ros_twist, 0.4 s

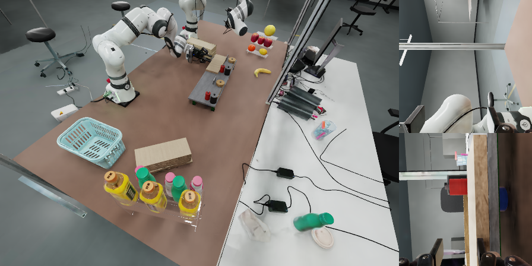R 384 142 114, 100 -1 -7, -7 0 -100, 43. L 362 456 352, -68 73 -5, 3 -3 -100, 74. Camera 857 -1146 874, -21 55 -81, 89 44 7

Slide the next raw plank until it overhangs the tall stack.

right_twist: {linear: {x: -0.001, y: -0.149, z: 0.032}, angular: {x: 0.23, y: -0.03, z: -0.18}}
right_gripper: {position: 0.000}
left_twist: {linear: {x: 0.000, y: 0.000, z: 0.000}, angular: {x: 0.00, y: 0.00, z: 0.00}}
left_gripper: {position: 0.074}
